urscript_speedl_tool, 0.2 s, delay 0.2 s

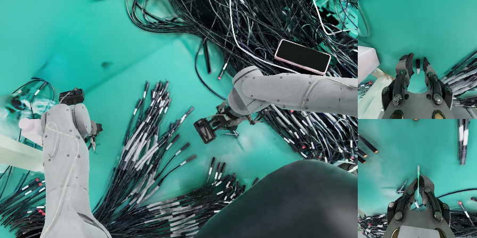R 128 1007 271, -25 96 -13, -49 -1 87, 2. L -274 1004 246, -3 99 15, 97 0 23, 22. Camera 1018, 0 96 28, 100 0 0

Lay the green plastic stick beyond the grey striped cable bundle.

speedl(in_tool([0.040, 0.021, -0.001, 0.00, 0.00, 0.00]), a=5) # right
rq_move(255) # right
speedl(in_tool([-0.022, 0.008, -0.166, 0.00, -0.01, 0.00]), a=5) # left
rq_move(209) # left
